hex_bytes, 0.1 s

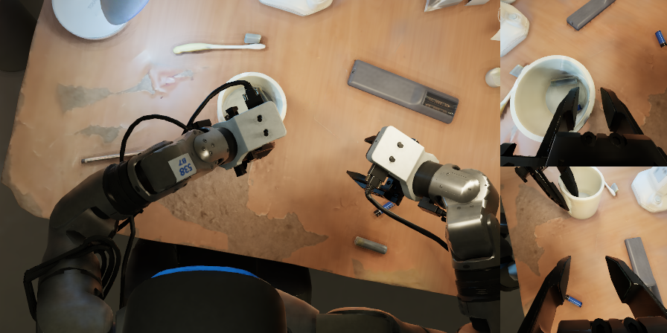R 215 752 54, -56 77 31, 50 1 86, 50. L 79 797 93, 62 74 24, 39 -3 -92, 31. Camera 852, 7 100 6, 100 -7 0

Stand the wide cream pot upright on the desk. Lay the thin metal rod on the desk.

8008008008008008006258387FB7688047F98119C5
